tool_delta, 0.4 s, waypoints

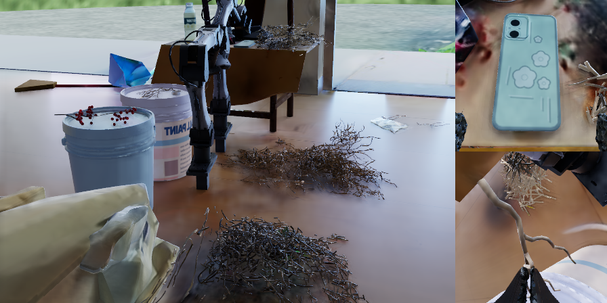R -102 448 2326, -22 74 63, 44 66 -61, 5. L 57 319 2781, 30 67 68, 93 -5 -36, 94. Camera 820, 0 32 95, 100 1 0

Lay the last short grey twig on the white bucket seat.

R434385509518485497497 L500500500500500500501
